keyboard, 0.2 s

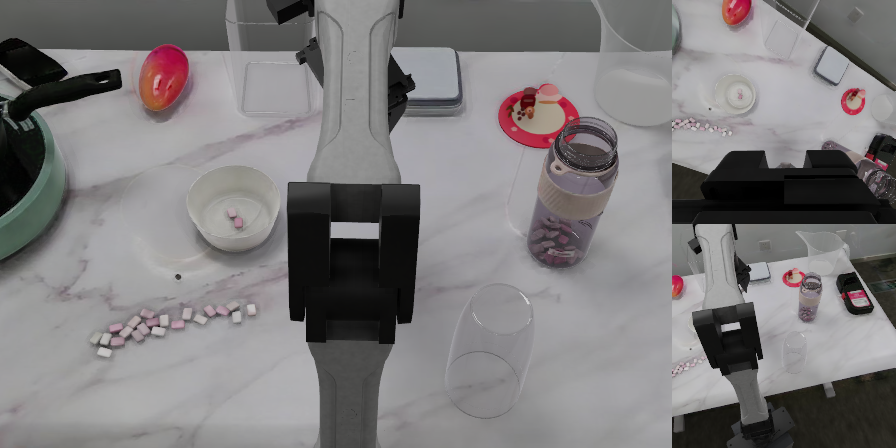R 41 714 672, 1 94 33, 87 -17 46, 12. Camera 941, 0 79 62, 100 0 0

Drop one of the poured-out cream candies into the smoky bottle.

> d53 r18 w2 i6 e14 j2 x12
